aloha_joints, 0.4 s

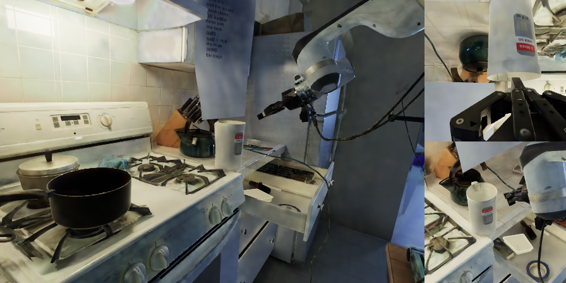R joints -18 -2 -2 -127 89 164 -101, 622 -242 429, 83 -1 -56, 0 100 -2, 0. Camera 275 661 514, 52 -83 -21, -84 -55 7
[-0.320, -0.035, -0.040, -2.209, 1.550, 2.855, -1.754, 0.00]

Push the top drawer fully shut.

[-0.353, -0.089, -0.075, -2.341, 1.443, 2.809, -1.713, 0.00]
